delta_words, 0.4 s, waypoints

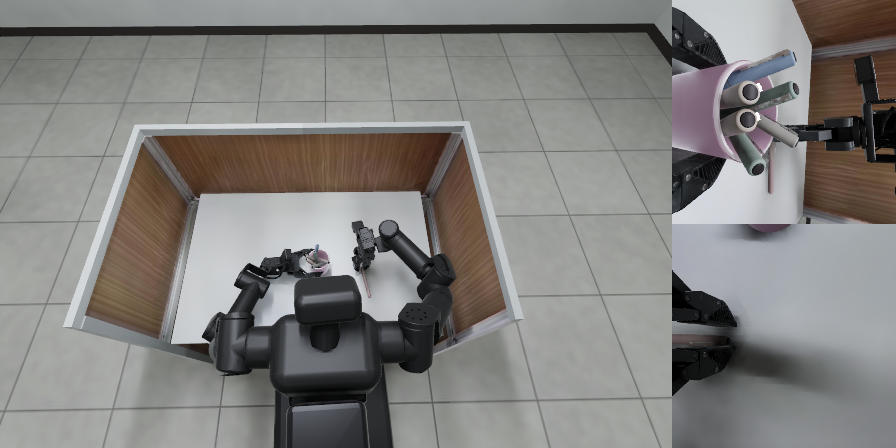R 122 1381 508, -3 100 -8, 97 5 23, 24. L -55 1363 518, 93 31 18, 19 0 -98, 88. Camera 1400, 0 89 46, 100 0 0

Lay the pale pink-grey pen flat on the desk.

R left 23 up 39 near 8 tipaway 18 cw 3 tipleft 3 open 5 L close 8
